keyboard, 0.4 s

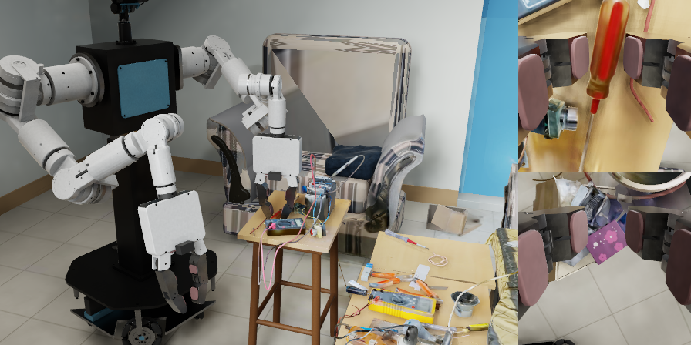R -176 799 1216, 16 97 -18, -74 0 -67, 46. L 61 786 1729, 2 100 1, -96 2 29, 41. Base. Camera 956, 0 34 94, 100 0 0

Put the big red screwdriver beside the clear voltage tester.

R> x1 L> f2
